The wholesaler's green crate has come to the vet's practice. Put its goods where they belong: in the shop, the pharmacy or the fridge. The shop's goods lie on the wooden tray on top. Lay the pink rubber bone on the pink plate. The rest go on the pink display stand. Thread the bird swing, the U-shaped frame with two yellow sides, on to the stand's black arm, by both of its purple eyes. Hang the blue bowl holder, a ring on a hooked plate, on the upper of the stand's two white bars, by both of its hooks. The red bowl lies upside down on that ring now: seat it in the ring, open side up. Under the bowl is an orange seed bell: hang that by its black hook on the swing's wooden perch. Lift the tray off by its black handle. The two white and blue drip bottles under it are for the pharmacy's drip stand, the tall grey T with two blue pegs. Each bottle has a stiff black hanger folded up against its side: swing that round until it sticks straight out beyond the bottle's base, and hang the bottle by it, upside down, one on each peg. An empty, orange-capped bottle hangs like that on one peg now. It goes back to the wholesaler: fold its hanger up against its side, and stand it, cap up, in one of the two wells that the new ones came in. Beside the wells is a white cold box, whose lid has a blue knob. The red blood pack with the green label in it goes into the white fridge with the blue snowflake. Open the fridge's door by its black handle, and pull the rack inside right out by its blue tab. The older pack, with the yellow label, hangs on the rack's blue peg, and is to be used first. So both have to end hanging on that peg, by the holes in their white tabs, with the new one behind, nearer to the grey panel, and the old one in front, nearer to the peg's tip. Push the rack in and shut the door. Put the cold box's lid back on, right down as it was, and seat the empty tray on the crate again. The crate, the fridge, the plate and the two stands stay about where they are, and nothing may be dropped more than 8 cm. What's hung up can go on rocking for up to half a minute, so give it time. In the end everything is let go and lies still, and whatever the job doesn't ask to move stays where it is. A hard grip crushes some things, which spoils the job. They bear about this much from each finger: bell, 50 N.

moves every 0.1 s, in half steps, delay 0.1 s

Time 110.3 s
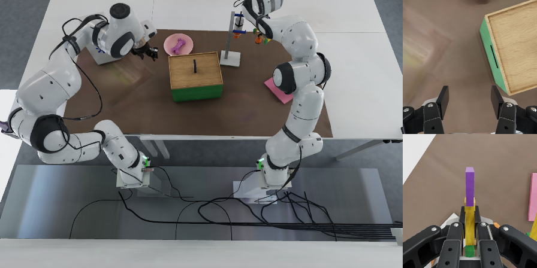C569 R589734513525596516558499419013e598673385 L436718440505597524598500481058e370660321

hold
hold
R508500494
R514500488498500500490
R512500488
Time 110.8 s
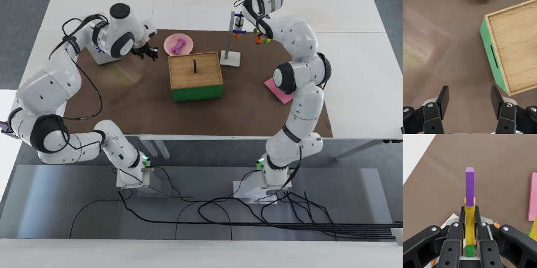C569 R589734512525596516558499418013e598673384 L436718440505597524598500481058e370660321

R513498484
R511498482
R511500482
R511500480
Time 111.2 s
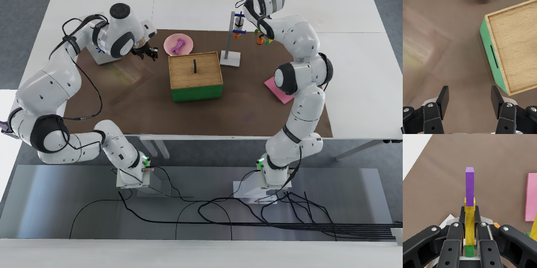C569 R591734510525596515557498418013e599671383 L436718440505597524598500481058e370660321

R511500480
R511500480
R507500484
R504500490
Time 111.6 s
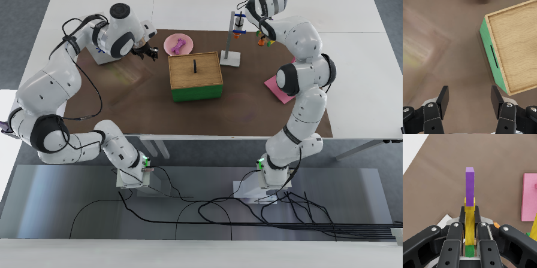C569 R593734507526595515557498418013e599669380 L436718440505597524598500481058e370660321

R500500494
hold
hold
hold
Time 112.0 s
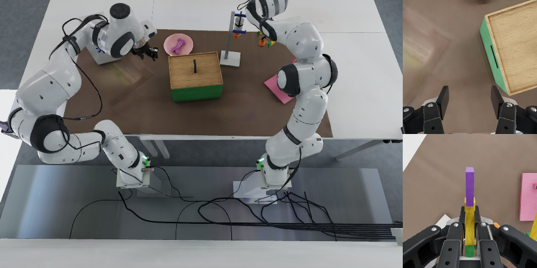C569 R593734507526595515557498418013e600668379 L436718440505597524598500481058e370660321

hold
R511500484
R525500465
R523500465
R526498457
